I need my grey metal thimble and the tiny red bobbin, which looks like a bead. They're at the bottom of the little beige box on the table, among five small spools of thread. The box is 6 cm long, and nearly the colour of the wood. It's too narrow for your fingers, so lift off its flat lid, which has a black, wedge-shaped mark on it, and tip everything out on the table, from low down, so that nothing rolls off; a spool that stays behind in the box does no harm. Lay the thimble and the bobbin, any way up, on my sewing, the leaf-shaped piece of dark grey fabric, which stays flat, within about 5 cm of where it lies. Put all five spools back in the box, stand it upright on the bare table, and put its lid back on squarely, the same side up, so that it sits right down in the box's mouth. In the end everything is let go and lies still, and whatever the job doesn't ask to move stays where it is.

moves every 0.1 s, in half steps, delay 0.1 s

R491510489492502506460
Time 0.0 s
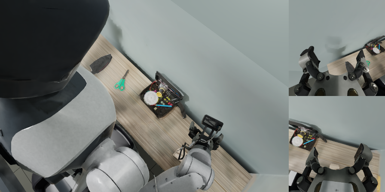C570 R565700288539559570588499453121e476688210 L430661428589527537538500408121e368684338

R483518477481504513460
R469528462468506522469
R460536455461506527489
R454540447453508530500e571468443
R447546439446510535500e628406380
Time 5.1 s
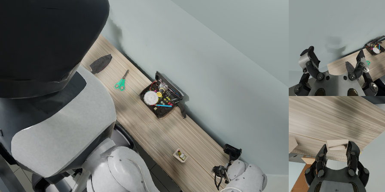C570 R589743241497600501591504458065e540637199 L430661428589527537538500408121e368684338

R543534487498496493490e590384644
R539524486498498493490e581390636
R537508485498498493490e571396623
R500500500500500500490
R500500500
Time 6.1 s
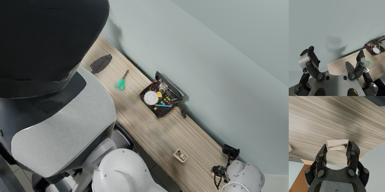C570 R590747241496600502591504460065e543636203 L430661428589527537538500408121e368684338

hold
R502500501500500497490
R502502501500500494490
R499502502500500494514
R498504499500500497511
R493466499500500500508
R487430499
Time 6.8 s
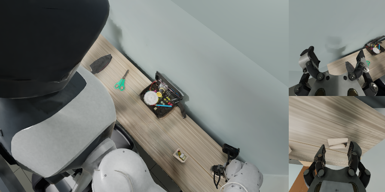C570 R589746241498600501592502460074e541634200 L430661428589527537538500408121e368684338

R481410510507502495514
R468412515511504494514
R458440514522506487509
R457466516531508479500
R445484508531508479500
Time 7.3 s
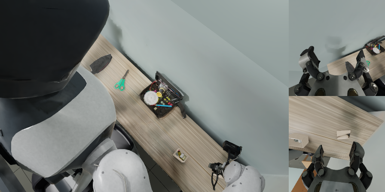C570 R582728246509598516590499456088e531626189 L430661428589527537538500408121e368684338

R435494507530508484500
R433496510530508484500
R434498509531510482500e453456475
R431498509531510482500e462458483
R427502505529508482500
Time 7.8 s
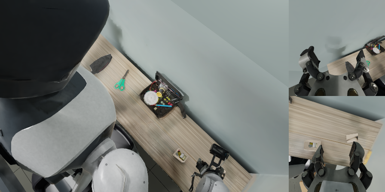C570 R569726251529585543586497449088e518618179 L430661428589527537538500408121e368684338

R428500509530508484500
R429500512532508485500
R431500512530508484500
R430500513530508484500
R430502516532508485500
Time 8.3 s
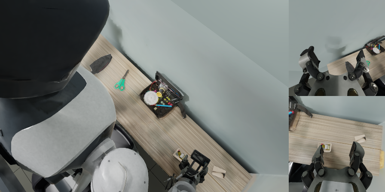C570 R554724255547563562581497442088e517617179 L430661428589527537538500408121e368684338

R432506515532506485500
R440518509530504484500
R446528504530502481500
R457540500526498483500e624616629
R463542503520492483500e583614615
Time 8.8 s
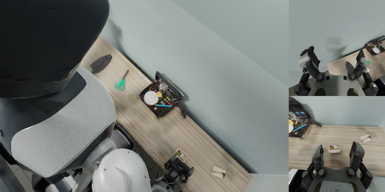C570 R544726256561533572576500435088e531632189 L430661428589527537538500408121e368684338

R460546500516490488500e515596547
R467534498511494494500
R483526486507500495500
R485522484505500497500
R488518487504500495500
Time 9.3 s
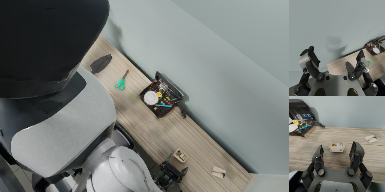C570 R539733256561519577579500438088e534649196 L430661428589527537538500408121e368684338

R491516489504500495500
R491514492507500495500
R491514492507500495500
R491514489504502495500
R492508493
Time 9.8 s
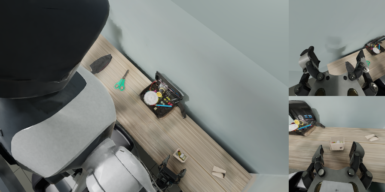C570 R539736254561513578579500438088e528653193 L430661428589527537538500408121e368684338

R494504498
hold
hold
hold
R505512510
R513522519
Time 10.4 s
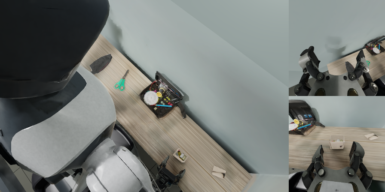C570 R538737254562514578578500438088e526655193 L430661428589527537538500408121e368684338

R514518520
R513512519
R513510519e488504492
R512508516e485504490
R509506505
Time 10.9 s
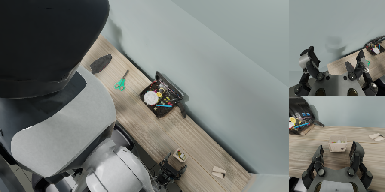C570 R542740259562513578578500438088e525658194 L430661428589527537538500408121e368684338

R505506504
R505502510
R508502512
R508502512
R506500508e489500491
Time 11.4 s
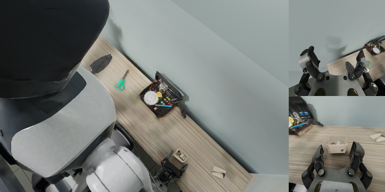C570 R543742261562513578578500438088e524658193 L430661428589527537538500408121e368684338

R503500505500500500469e486498488
R503502500499500502469
R500502500499500502479
R500500500500500500490
R498500499500500500490
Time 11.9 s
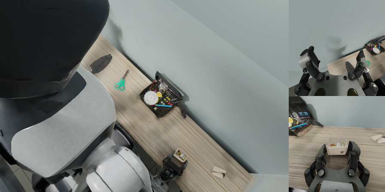C570 R544742262561513578579500438068e524656192 L430661428589527537538500408121e368684338

R498500499500500500490
R496482505491494508490
R494462510483488514490
R491462513478480516490
R491474516477476514490
R491484516475474513490
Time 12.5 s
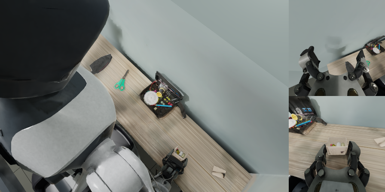C570 R542737264549532581585501448068e530644191 L430661428589527537538500408121e368684338

R493486518475474513490
R494486516475476510490
R497486519477476509490
R496490520477476509490
R497490521475474507490
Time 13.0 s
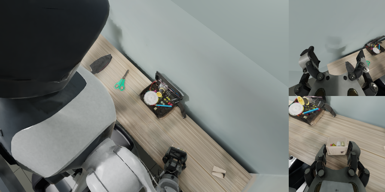C570 R538736268525556579595501468068e534628191 L430661428589527537538500408121e368684338

R494492522475474505490
R497492521475474502490
R494494522476474503490
R496492523476474503490
R496494523476474500490
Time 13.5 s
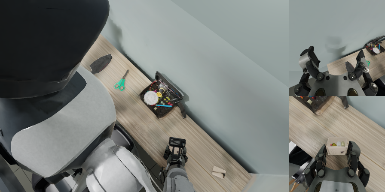C570 R535736271504575566600502491068e535621192 L430661428589527537538500408121e368684338

R496494526476474497490
R495496524476474497490
R492496528477474499490
R495496527477474496490
R494496529476474495490
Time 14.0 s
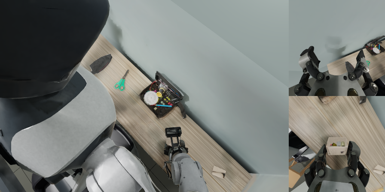C570 R534737274492590544599502515068e536626192 L430661428589527537538500408121e368684338

R494498529477476493490
R492498530477476493490
R491502529475476492490
R491504532477478490490
R491508529481482491490
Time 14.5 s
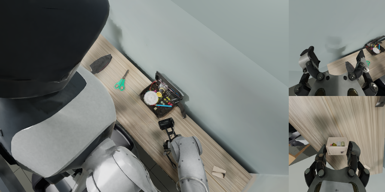C570 R532738277492598516594501535068e536642196 L430661428589527537538500408121e368684338

R491506526484484494490e491580532
R491508519484486494490e492568533
R493504518493494496490
R494506513493492496490
R496508507488490492490
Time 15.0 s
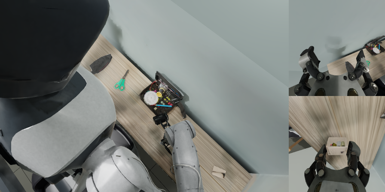C570 R531740280498600501589501545068e535657204 L430661428589527537538500408121e368684338

R492510512487488494490
R492506512493492496490
R498502509e508500512
Re509492505
hold
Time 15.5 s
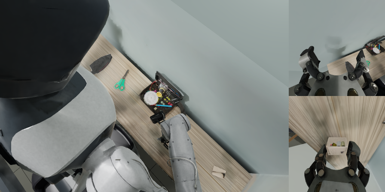C570 R530741282501600497587501549068e535662208 L430661428589527537538500408121e368684338

hold
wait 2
R500500500493500496490
R501500498485500493490
R500498503479500490490
R503498503473500485490e584436602
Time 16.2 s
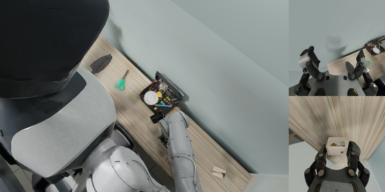C570 R529741281503599487588503548068e538660214 L430661428589527537538500408121e368684338

R524494497473496482490e581424602
R535490493477496480490e560430589
R548490481485496484490
R549494468489498491490
R549498455488500492490
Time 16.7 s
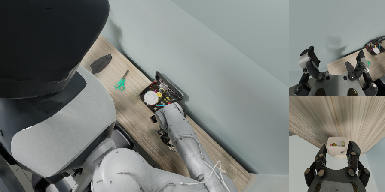C570 R536741277514595471587502549068e550649228 L430661428589527537538500408121e368684338

R550498451488500492490e509468487
R553498448490500494490
R557496446490502494490
R554498447490502494490
R553498448490500494490
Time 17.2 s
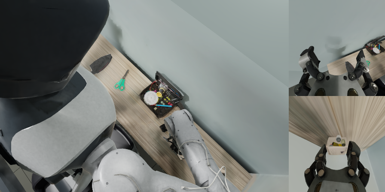C570 R548740265519591462587502549068e550644223 L430661428589527537538500408121e368684338

R550498448488500492490e504476490
R546498453488502492490e505476497
R532498472494500495490
R527498478494500495490
R524498476493500496490
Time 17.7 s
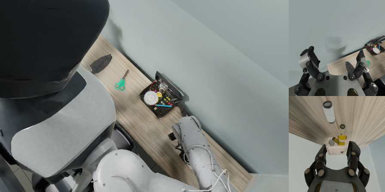C570 R558740255524586456587501549068e551640221 L430661428589527537538500408121e368684338

R525500474491500495490
R516500485494500498490e508482515
R512496489490500494490e512482532
R517490493487498491490
R511494496490498494490
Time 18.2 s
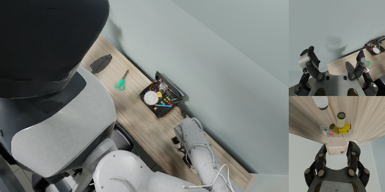C570 R562739251528581448587501548068e553637227 L430661428589527537538500408121e368684338

R508492494485500493490
R509488492478500489490e520468586
R517484499481496489490
R517484504486496488490
R507490501492500493490e504484538
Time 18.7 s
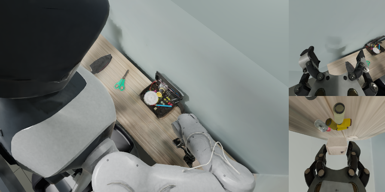C570 R563737249533571437588501547068e555634238 L430661428589527537538500408121e368684338

R503496503
R503498503
hold
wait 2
R500498497510508506490
R501496496521516510490
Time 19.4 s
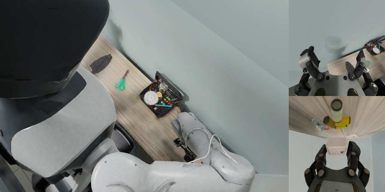C570 R563737250531572438588502547068e555632238 L430661428589527537538500408121e368684338

R504492493525524511490
R501492493529526512490e494458439
R504490493531526511490e491458434
R506488490530524508490
R504492490532526506490
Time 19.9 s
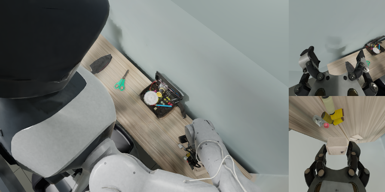C570 R564735248512588454596501528068e552626223 L430661428589527537538500408121e368684338

R499494489530526508490
R501494490532526506490
R502494491533526505490
R502494491534526503490
R504496493534526500490
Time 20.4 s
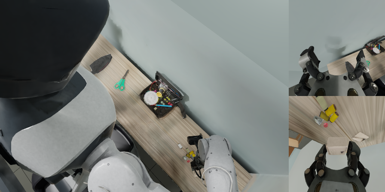C570 R564735246500598479600502507068e542627201 L430661428589527537538500408121e368684338

R502498494535524499490
R501498493535524499490
R502498491534524498490
R504498490534524498490
R502496489535524496490
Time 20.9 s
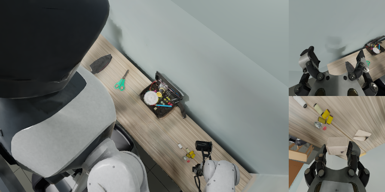C570 R565735244499600509599502488068e524634184 L430661428589527537538500408121e368684338

R505498485535524493490
R505498485533524492490
R503498484533522492490e427512471
R502500483533522492490e429508475
R501502477530522489490
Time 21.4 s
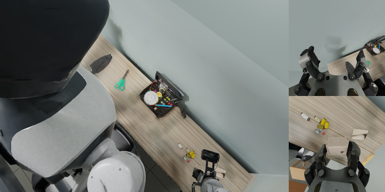C570 R566734242513590541595501469068e503640175 L430661428589527537538500408121e368684338

R501502480530522489490
R497502482532520488490
R500502482533520486490
R500502482532520488490
R502502483532518485490e451518502
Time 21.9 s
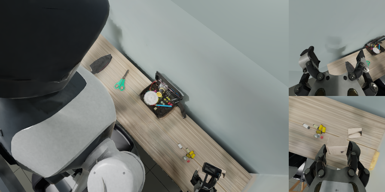C570 R567734239530574560589501455068e489645173 L430661428589527537538500408121e368684338

R503502484531516482490e456520505
R500506482530514484490
R500504484531512482490
R500506484533512481490
R502510486533510481490
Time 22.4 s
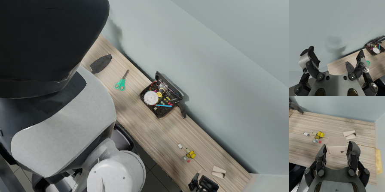C570 R568733236548547574584500446068e480652176 L430661428589527537538500408121e368684338

R501514487529508482490
R504514490526508483490
R502512491520506486490
R502512494519506487490
R502510494520506486490
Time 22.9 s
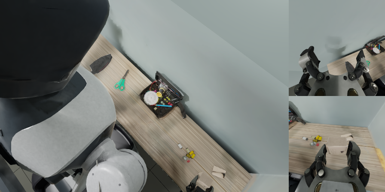C570 R568735234557522579581500441068e479662181 L430661428589527537538500408121e368684338

R501510496516504490490
R501508498507502495490
hold
hold
hold
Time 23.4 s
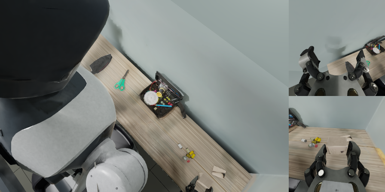C570 R569737233560514579580500440068e480667185 L430661428589527537538500408121e368684338

hold
R498512499
R498524499
R500526500
R502520501
R502510501500500500522
R502504501500500500522
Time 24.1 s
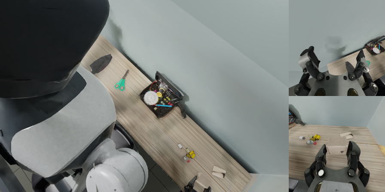C570 R568741233560514579580500440072e481668185 L430661428589527537538500408121e368684338

R501486498491500508516
R500470497481500516500
R498446496476498519500
R494442495470498522500
R492444501469498521460
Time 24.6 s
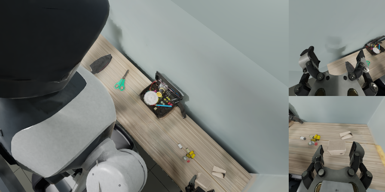C570 R569734232557535574579502439088e477659179 L430661428589527537538500408121e368684338

R489450506469496521460
R484468518470486513460
R482482527470474504471
R480500533472472502482
R480506538472472502493
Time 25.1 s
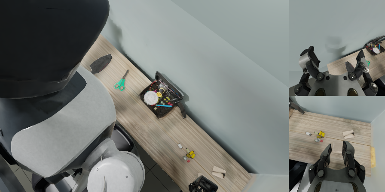C570 R565729237543560568586495450029e478645173 L430661428589527537538500408121e368684338

R477506541472470502500
R479506543473470500500
R479506543473470500500
R479508543472472502500
R479506543472472502500
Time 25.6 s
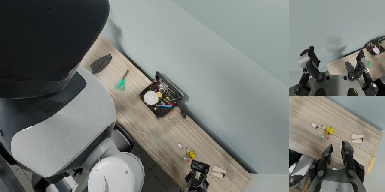C570 R559732247524578557597487477028e491640172 L430661428589527537538500408121e368684338

R479506543473470500500e573478505
R478506544473470500500e580478509
R476508543472470502500
R476508546472470502500
R476510546472470502500
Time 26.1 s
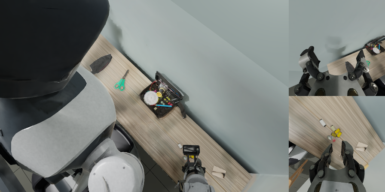C570 R554734255512590542599486502028e507636176 L430661428589527537538500408121e368684338

R476508546473468503500
R476508546473468503500
R479508543473468500500
R479508543473468500500
R480510538472468502500
